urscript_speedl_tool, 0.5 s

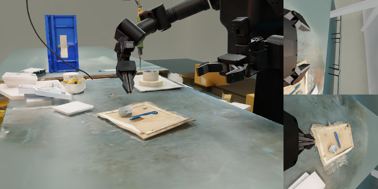R -53 272 1177, 16 83 -54, -96 1 -28, 4. L 182 145 779, -83 25 -49, -51 -1 86, 107. Camera 346, 0 24 97, 100 0 0

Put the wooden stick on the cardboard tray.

speedl(in_tool([0.109, -0.002, 0.091, 0.08, 0.00, -0.13]), a=5) # right
rq_move(255) # right
speedl(in_tool([0.000, 0.000, 0.000, 0.00, 0.00, 0.00]), a=5) # left
rq_move(0) # left
